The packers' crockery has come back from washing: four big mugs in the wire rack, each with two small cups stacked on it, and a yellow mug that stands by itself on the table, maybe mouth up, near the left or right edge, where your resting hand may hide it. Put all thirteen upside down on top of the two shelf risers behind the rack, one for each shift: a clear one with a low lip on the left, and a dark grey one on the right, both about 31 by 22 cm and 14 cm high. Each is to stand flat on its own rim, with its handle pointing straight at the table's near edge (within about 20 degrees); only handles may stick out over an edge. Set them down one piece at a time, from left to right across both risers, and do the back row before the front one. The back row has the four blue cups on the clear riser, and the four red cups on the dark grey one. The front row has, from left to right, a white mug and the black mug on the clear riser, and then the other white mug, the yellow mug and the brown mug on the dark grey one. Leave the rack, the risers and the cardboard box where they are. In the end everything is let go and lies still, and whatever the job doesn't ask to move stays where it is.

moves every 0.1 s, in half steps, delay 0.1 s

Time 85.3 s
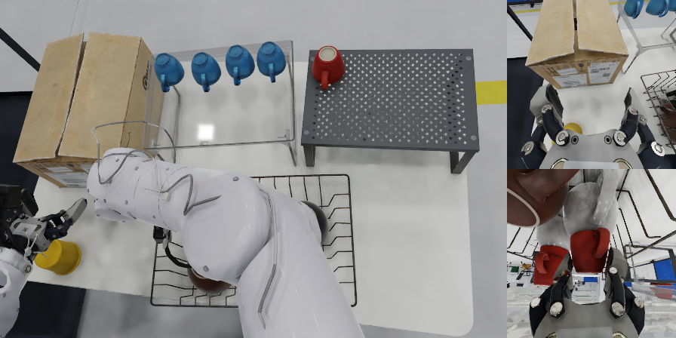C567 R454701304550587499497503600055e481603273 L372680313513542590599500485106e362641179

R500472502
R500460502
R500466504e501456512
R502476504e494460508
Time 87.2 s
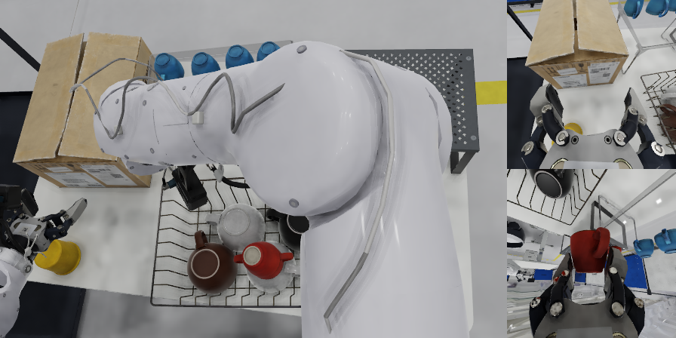C567 R477660330541586530437502578055e507563278 L372680313513542590599500485106e362641179

R567464565500460502490
R563484561498458502490e551460478
R575478571502454500490
R586480582502448500490
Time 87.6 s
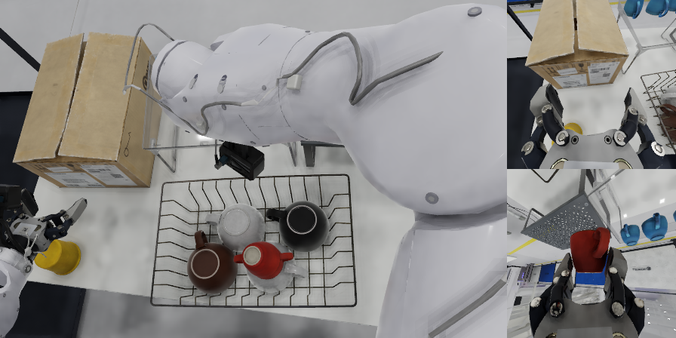C567 R489654344528586542416501554055e523557274 L372680313513542590599500485106e362641179

R594488588500442500490e539466472
R613510601500432498490e527482483
R627526608502428494490
R624558597502440494490
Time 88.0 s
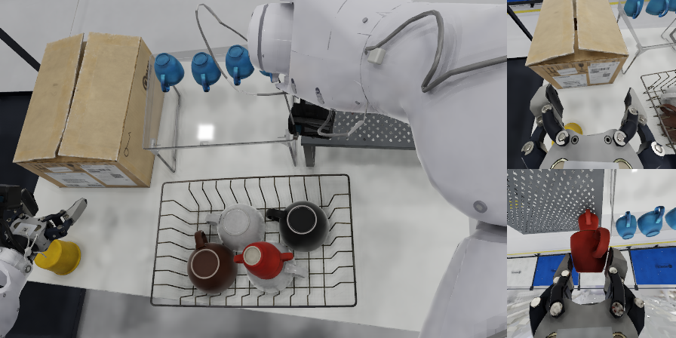C567 R505656363503586551400499508055e530558272 L372680313513542590599500485106e362641179

R604584585500446496490
R577598557498464496490
R556598538500480496490
R521590515500488500490
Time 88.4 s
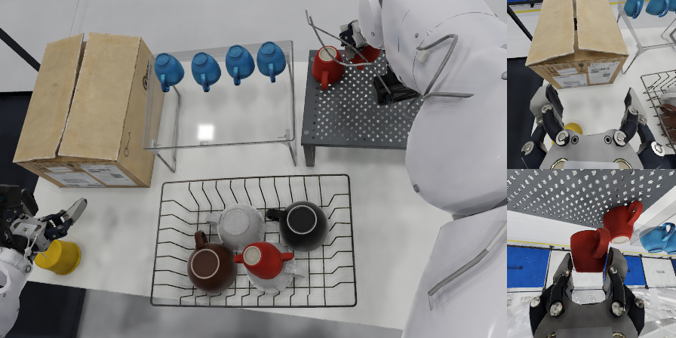C567 R520672377488586550403500477055e530575276 L372680313513542590599500485106e362641179

R512582503
R500552500
R498528500
R498508502500500500514
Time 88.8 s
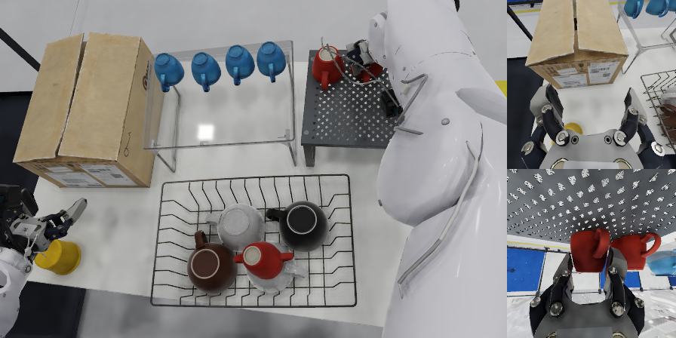C567 R522683377488586549403500476055e527588278 L372680313513542590599500485106e362641179

R498504500500500500508
R496502500500500500506
R498502500
hold
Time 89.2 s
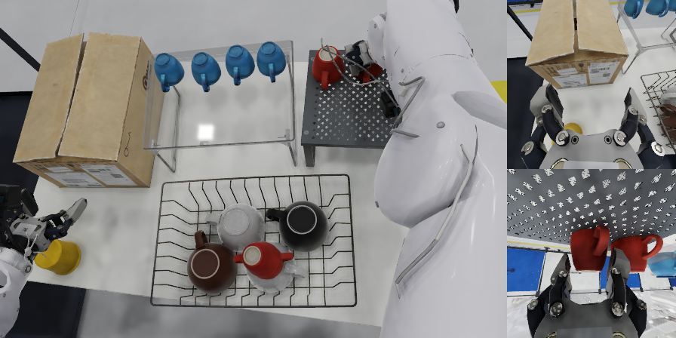C567 R522683377488586549403500476063e527587278 L372680313513542590599500485106e362641179

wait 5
R500486500
R500472500
R500450498
R500438492502504500500
R478458459504524500500
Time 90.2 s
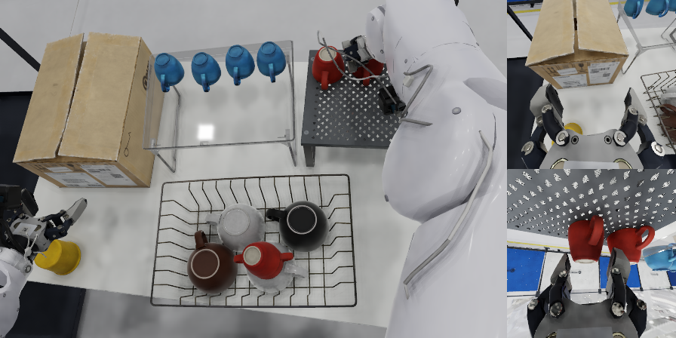C567 R521676376489586549403500477063e529580277 L372680313513542590599500485106e362641179

R457486424506540500500
R425504387504544504513
R419504380506550504513
R414506374504552502509e526510491
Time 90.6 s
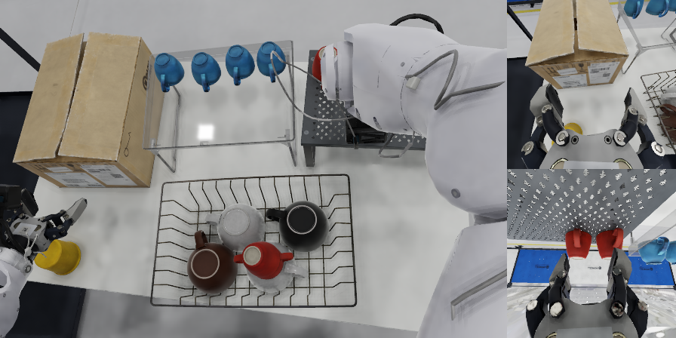C567 R511675358509583555401501515073e534569274 L372680313513542590599500485106e362641179

R414510374504552502500e518546501
R414518378504550502500
R422520379502548500500
R420520375502550498500
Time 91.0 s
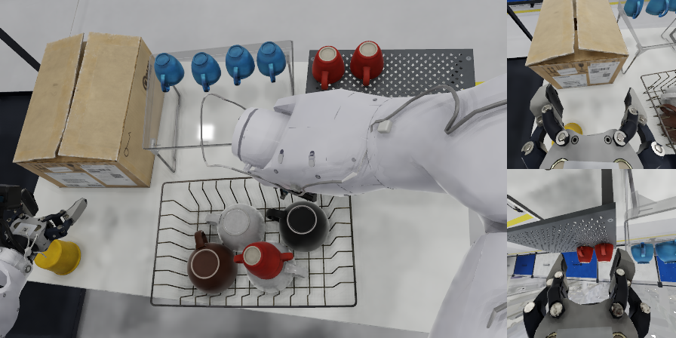C567 R498676336529580552413500550075e532575275 L372680313513542590599500485106e362641179

R418518370502554496500e391522535
R412516358502560494500e359512534
R413510354504562490500e347516525
R409512352503562488500e318496506
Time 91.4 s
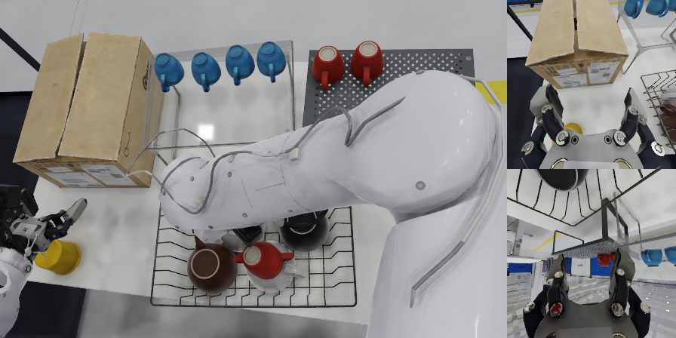C567 R483679311551578536442499582075e513580279 L372680313513542590599500485106e362641179

R406512362502558490500
R423502399506548490500
R436504417506540492500e382492465
R462502452504524494500e425492473
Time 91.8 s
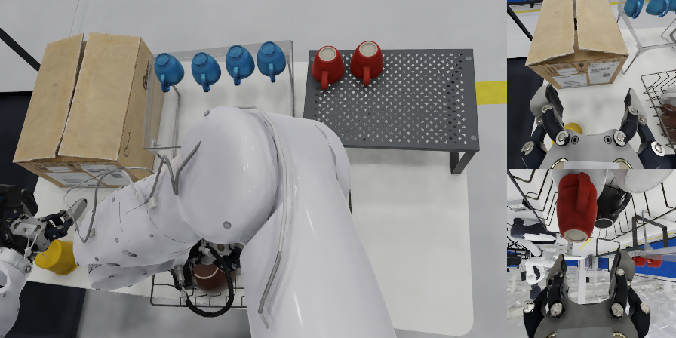C567 R467682284565575512479502598075e485580277 L372680313513542590599500485106e362641179

R479500483504510498500
R496498500504504498500
hold
hold
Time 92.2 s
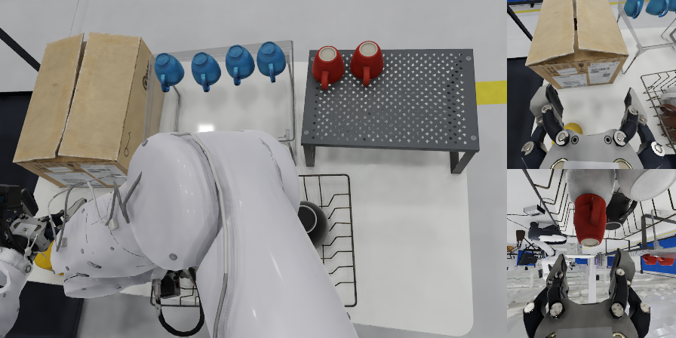C567 R464682282566574511483501599075e478579275 L372680313513542590599500485106e362641179

R504500502
R504500502
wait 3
R502502500
R502504500
R506518502
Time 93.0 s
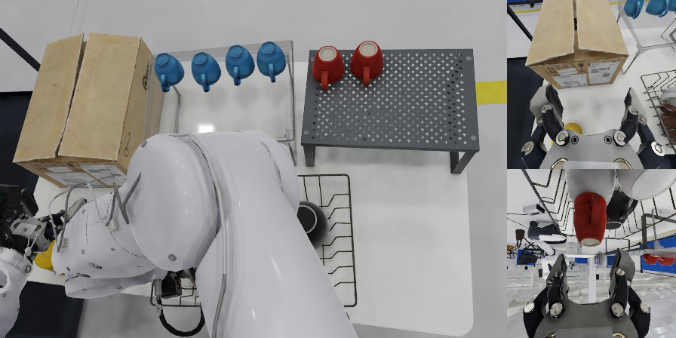C567 R464682282567573511483501599075e477580274 L372680313513542590599500485106e362641179

R510528502e492506496
R514540499e492514496
R516544501
R514542501
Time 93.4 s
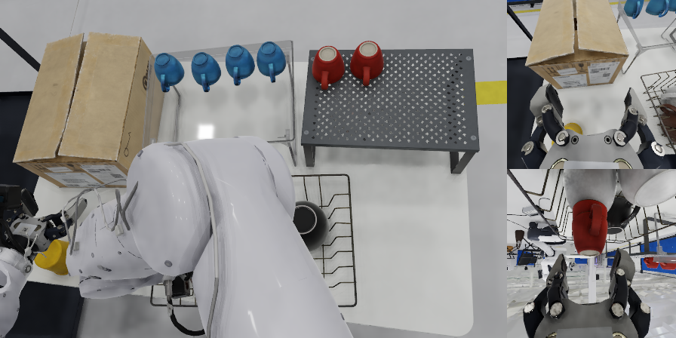C567 R467689283567573511483500599075e477583274 L372680313513542590599500485106e362641179

R512536499500498502500
R506524500
R504512498
R500506500500500500460
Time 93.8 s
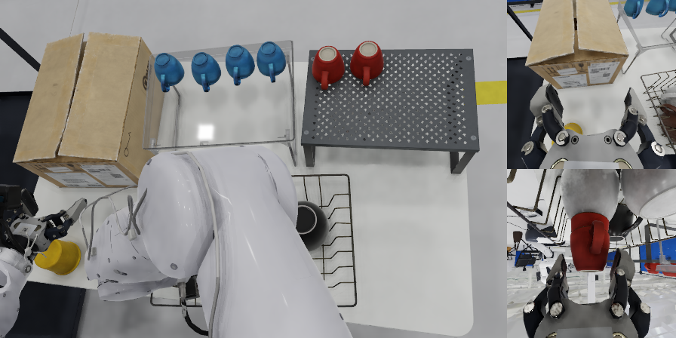C567 R469694283566574512482500598075e477586274 L372680313513542590599500485106e362641179

R500502502500500500460
R500500500500500500467
R500500500500500502475
R500500500500500502475
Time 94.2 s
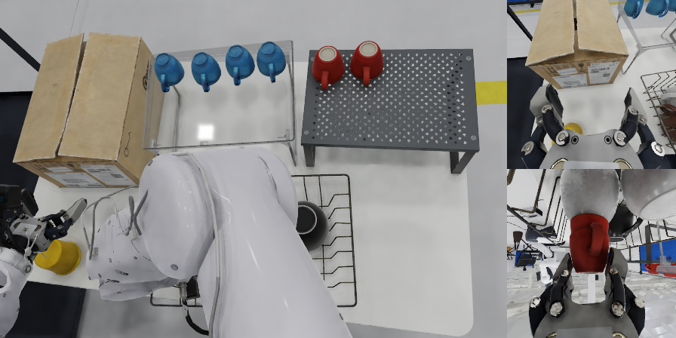C567 R469694283566574512482500598056e477586274 L372680313513542590599500485106e362641179

R498500500500500500475
R498492500
R498482500
R500456500
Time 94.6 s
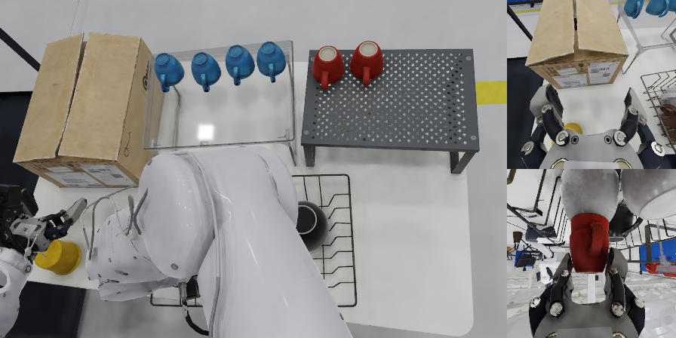C567 R469693283566574512482500598056e477584274 L372680313513542590599500485106e362641179

R502436502
R500448504
R500466504
R502484502
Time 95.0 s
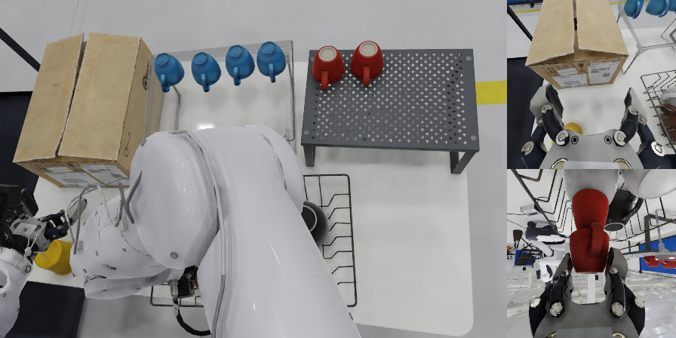C567 R469684282566574512482500598056e479578275 L372680313513542590599500485106e362641179

R502494502
hold
hold
R506494508500498500490
R511492514500494502490
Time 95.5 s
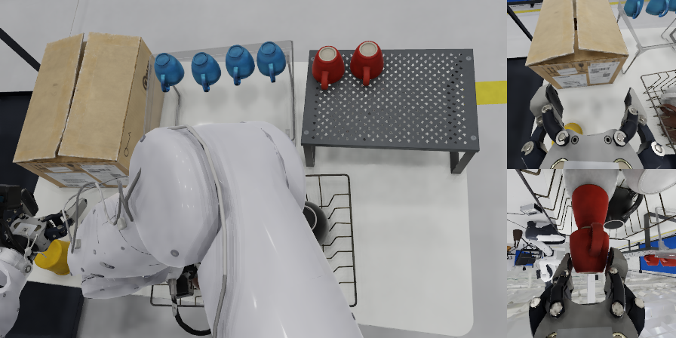C567 R469683283566574512482500598056e480576275 L372680313513542590599500485106e362641179

R532482545500480504490
R553472572498470504490
R578458597500464504490
R587454606500458506490
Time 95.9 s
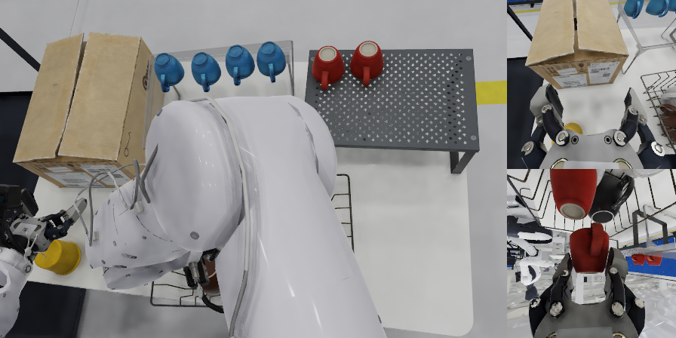C567 R478678296559577525461501592056e489567276 L372680313513542590599500485106e362641179

R593450608498456504490
R593450608498456504490
R595450608498458504490
R595452606496458504490
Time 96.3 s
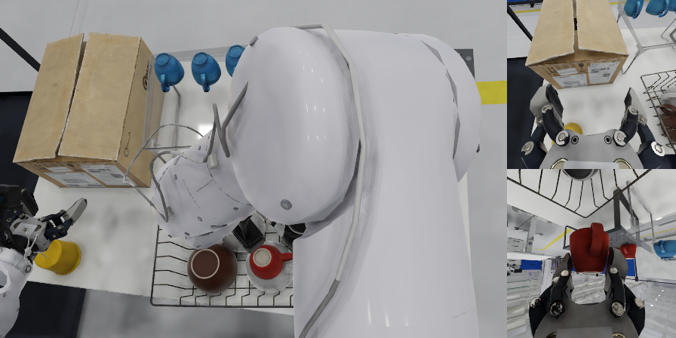C567 R495669319544579542431501572056e509554274 L372680313513542590599500485106e362641179

R595452604496458504490e625470468
R595452604496460504490e614478463
R597456606494462506490
R597454608496460504490
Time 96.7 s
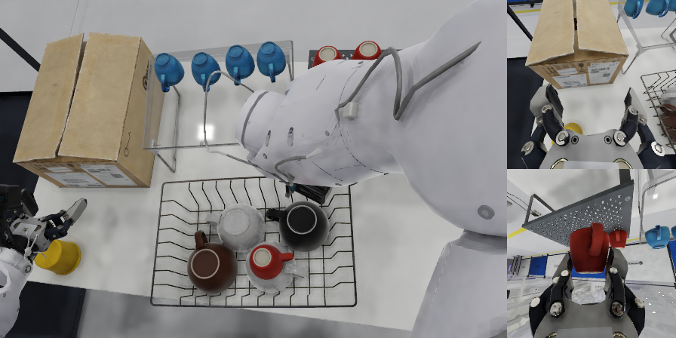C567 R512661340525583550410500544056e528549269 L372680313513542590599500485106e362641179

R599472610496460502490
R599494608496460500490
R601530606496460498490
R601560600494460496490
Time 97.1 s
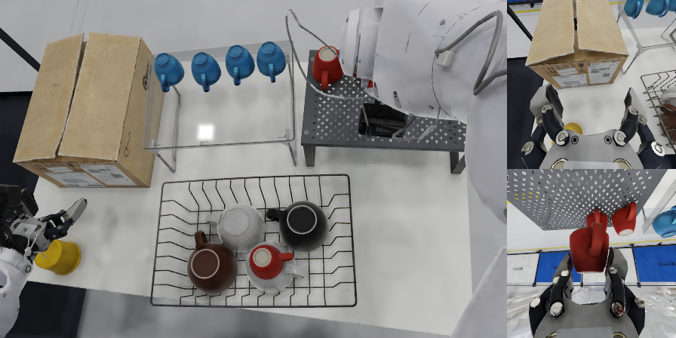C567 R529659363505585553401498512056e534556269 L372680313513542590599500485106e362641179

R584586576494468496490
R563598557496476496490e491658532
R531600527496488496490
R514594505
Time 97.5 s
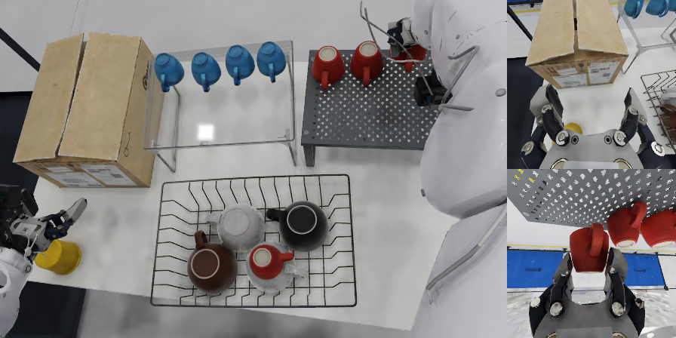C567 R542675376497586551400500494056e533578276 L372680313513542590599500485106e362641179

R498562496
R498534496
R498510500500498500514
R496504500500498500508
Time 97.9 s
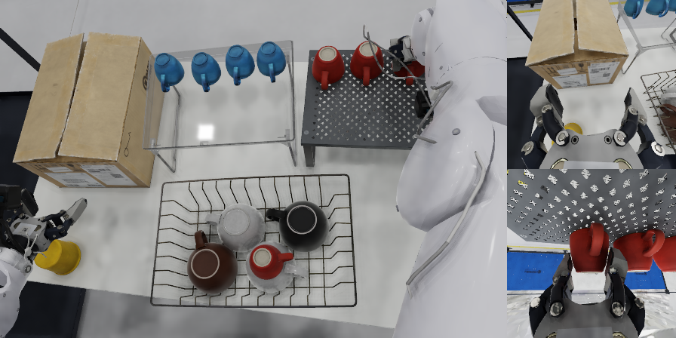C567 R542683376497586550400500493057e531589276 L372680313513542590599500485106e362641179

R498502502500500500506
hold
R496504498
R496502498
